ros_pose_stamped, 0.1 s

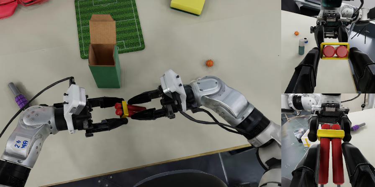R 263 10 143, -2 100 -5, 99 1 -17, 30. L 264 42 151, -3 -100 -7, -97 1 22, 37. Camera 103 28 672, 34 -7 -94, -20 -98 0
right_pose: {position: {x: 0.2629, y: 0.0101, z: 0.1430}, orientation: {x: -0.549, y: -0.474, z: -0.439, w: 0.531}}
right_gripper: {position: 0.0304}
left_pose: {position: {x: 0.2641, y: 0.0418, z: 0.1511}, orientation: {x: 0.567, y: -0.463, z: 0.417, w: 0.538}}
left_gripper: {position: 0.0366}

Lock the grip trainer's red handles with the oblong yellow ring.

right_pose: {position: {x: 0.2625, y: 0.0103, z: 0.1431}, orientation: {x: -0.547, y: -0.475, z: -0.437, w: 0.533}}
right_gripper: {position: 0.0432}
left_pose: {position: {x: 0.2644, y: 0.0418, z: 0.1510}, orientation: {x: 0.567, y: -0.463, z: 0.417, w: 0.538}}
left_gripper: {position: 0.0000}
